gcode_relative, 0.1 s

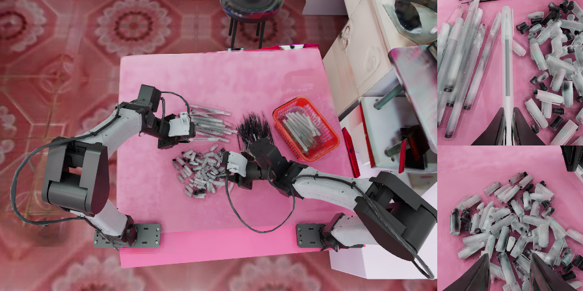R 190 15 63, 10 80 -59, 99 -13 0, 36. L 302 140 56, 0 -63 -78, -100 0 1, 8. Camera 0 40 862, 33 -1 -94, 0 -100 1

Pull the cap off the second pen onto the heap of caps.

T1 G91 G1 X0.0 Y0.0 Z0.0 A0.0 B0.0 C0.0 S36.4
T2 G91 G1 X-9.5 Y2.9 Z0.4 A0.3 B0.3 C-0.5 S0.0
